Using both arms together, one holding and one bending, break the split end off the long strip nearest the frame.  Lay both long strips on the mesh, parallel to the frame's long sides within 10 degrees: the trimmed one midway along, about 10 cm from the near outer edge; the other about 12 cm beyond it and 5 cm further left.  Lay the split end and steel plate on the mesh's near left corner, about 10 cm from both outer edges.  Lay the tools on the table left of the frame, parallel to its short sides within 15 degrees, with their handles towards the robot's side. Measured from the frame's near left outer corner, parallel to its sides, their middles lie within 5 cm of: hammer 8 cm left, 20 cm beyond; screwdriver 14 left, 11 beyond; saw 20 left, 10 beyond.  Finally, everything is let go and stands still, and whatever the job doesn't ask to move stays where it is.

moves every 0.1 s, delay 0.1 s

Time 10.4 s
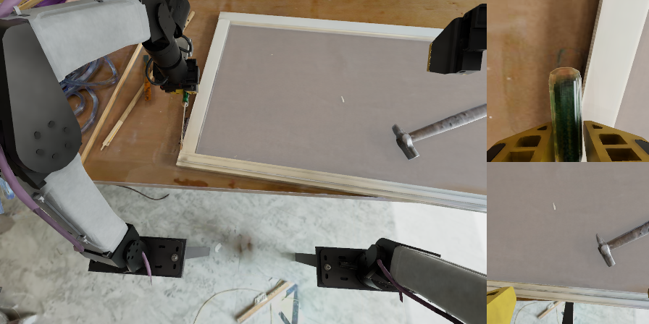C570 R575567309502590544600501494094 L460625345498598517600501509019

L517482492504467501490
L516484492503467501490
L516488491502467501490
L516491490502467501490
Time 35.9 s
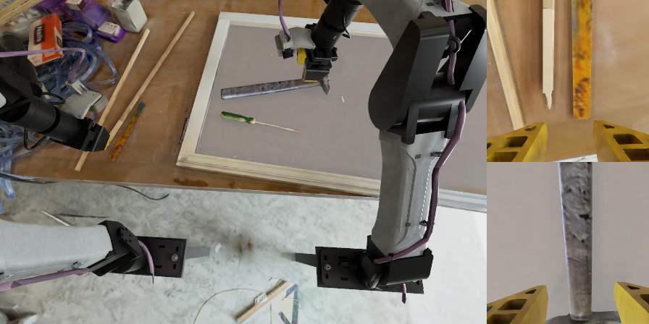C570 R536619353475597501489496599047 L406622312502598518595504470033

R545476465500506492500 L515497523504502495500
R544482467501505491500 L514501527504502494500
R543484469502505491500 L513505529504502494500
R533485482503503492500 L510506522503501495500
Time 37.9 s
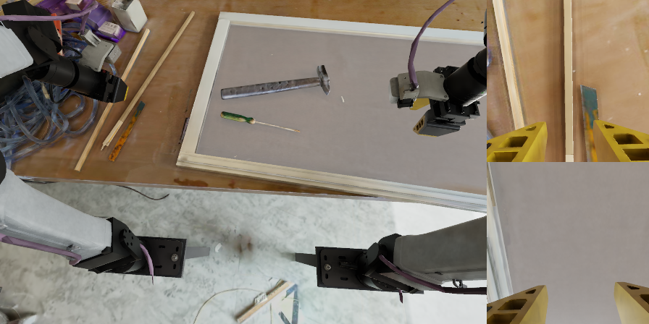C570 R587609311492600504514497599047 L415621346515590541593502464033

R523491470495501493500 L509504520505502496500
R517491476495501494500 L509505516504502497500
R515491478495501494500 L509506513502502497500
R513491478495501495500 L508506511502501497500
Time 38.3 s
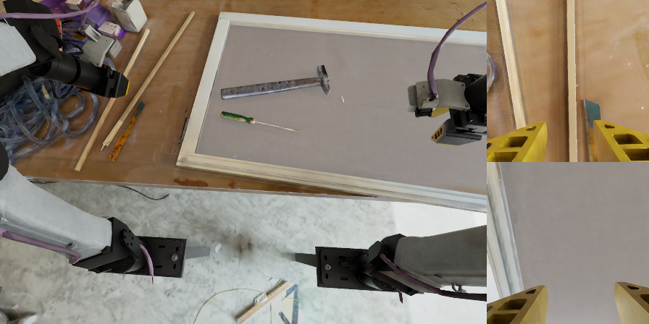C570 R592609306495600504514497599047 L415620349516588544593502463033

R513491478495501495500 L508507510501501497500
R512491478495502495500 L508507508501501497500
R511491479495501495500 L508507508501502497500
R511491479495501495500 L507506507
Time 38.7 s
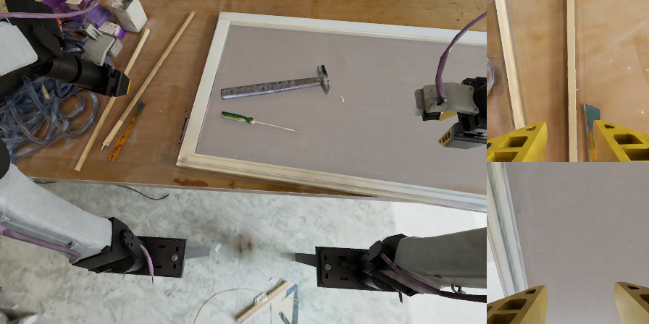C570 R595609304496600504515497599047 L416621351517588544593501463033

R511491479495502495500 L504503505
R509491480495502496500 L501499503
R506492482495501496500 L500498502
R505492484495501496500
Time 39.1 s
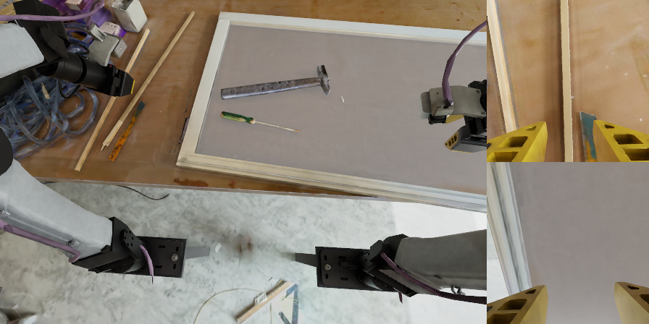C570 R597608303496600503515497599047 L417622352519587545592500462033

R504492485496501496500
R504492485496501496500
R504492485496501496500
R503493488496501497500
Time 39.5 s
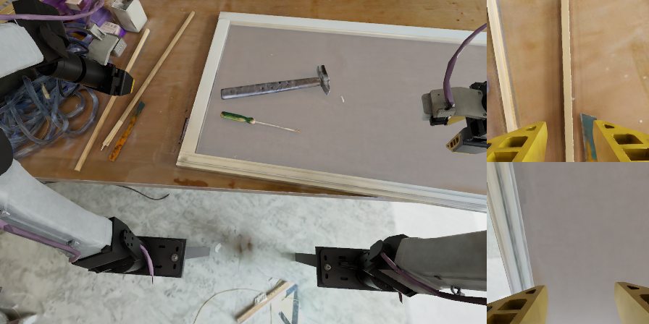C570 R597607301498600502515498599047 L417622352519587545592500462033

R502496492497501498500
R501498496
R501498499
R501498501
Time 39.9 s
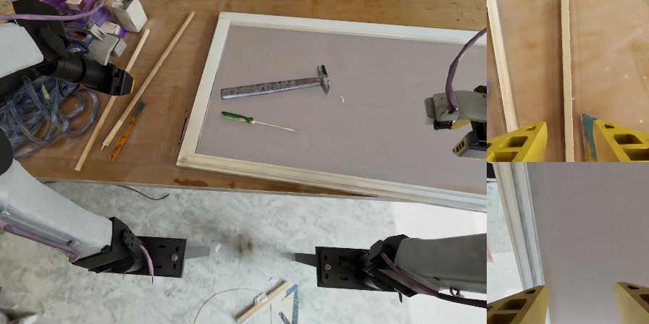C570 R597607298500600499515501599047 L417622352519587545592500462033

R501498502
R501498502
R501498502
R501498502
R500499503
R500499503
R500499502
R500499502
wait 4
L500503501
L500506502
L501509502
L501511503
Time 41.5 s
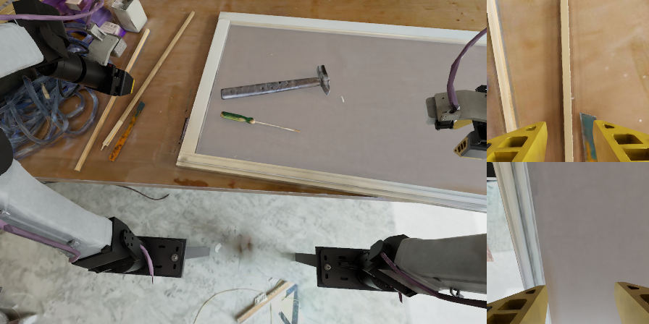C570 R598606298500600499516501599047 L417622352519587545592499462033

L501513504
L502512503
L502513503
L503514502
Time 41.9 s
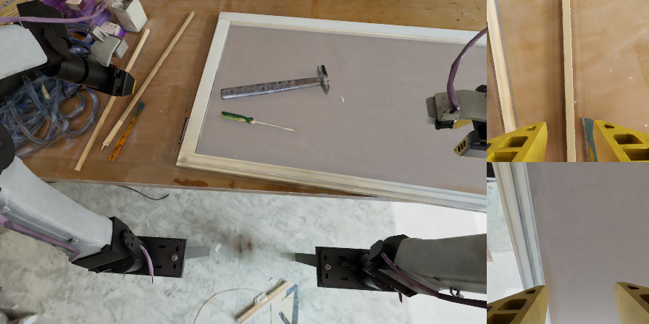C570 R598606299500600500516500599047 L417624353519587545592500462033

L502516502
L503517501
L503518500
L503518500
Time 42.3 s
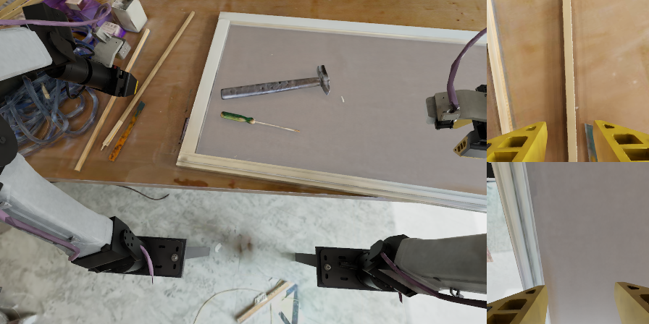C570 R598606299500600500516500599047 L417626354519587545592500461033

L502518501
L502518501
L502517500499498500500
L503516500
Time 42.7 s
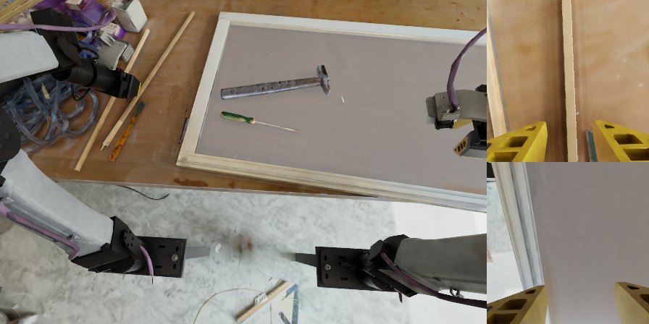C570 R598606299500600500516500599047 L418629355519587545592500461033

L502516500
L502517501
L502518500
L502519500
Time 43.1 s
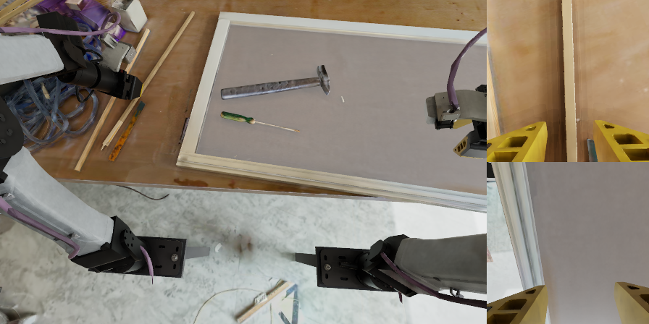C570 R598606299500600500516500599047 L418632356519587546592500462033

L502518500
L502518500
L501515499
L501512498
